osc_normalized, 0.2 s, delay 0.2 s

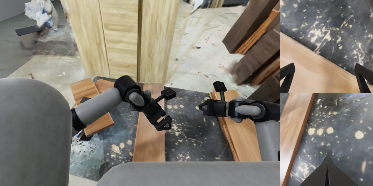R 462 -217 106, 63 38 -68, 16 -92 -36, 0. L 386 -31 115, 4 -56 -82, -89 -39 23, 90. Base. Camera 64 62 608, 70 0 -72, 0 -100 -1

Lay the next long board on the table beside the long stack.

[0.039, -0.213, 0.001, -0.011, 0.005, -0.009, 1.00, 0.002, -0.136, 0.025, -0.010, -0.022, -0.011, -1.00, 0.000, 0.000, 0.002]
